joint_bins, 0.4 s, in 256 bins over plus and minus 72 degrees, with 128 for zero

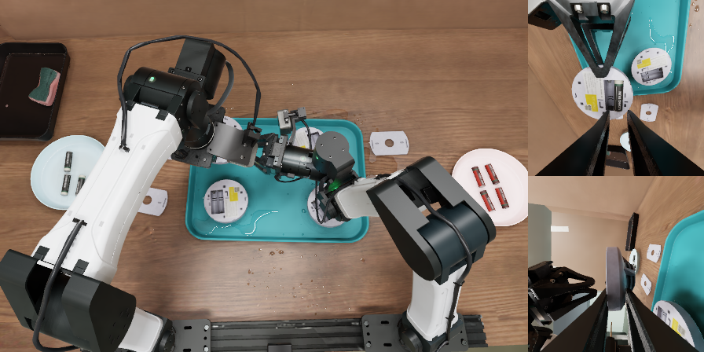R joints 29 119 45 72 -45 82, 355 79 148, 28 96 -2, 11 -5 -99, 23. L joints -20 99 92 -72 -2 87, 339 136 196, 19 -4 -98, -94 27 -19, 23. Camera 63 35 809, 33 0 -94, -3 -100 -1

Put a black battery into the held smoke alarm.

128 128 128 128 128 128 0 128 128 128 128 128 128 62
